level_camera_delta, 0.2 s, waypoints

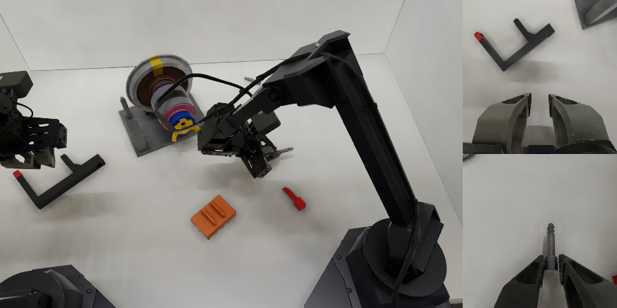R 97 668 460, 74 62 27, 35 0 -94, 12. L -350 511 329, -3 99 16, 99 1 14, 21. Camera 715, -1 83 56, 100 1 0

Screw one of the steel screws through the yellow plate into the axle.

R498498501500499500488 L500500500500500500501
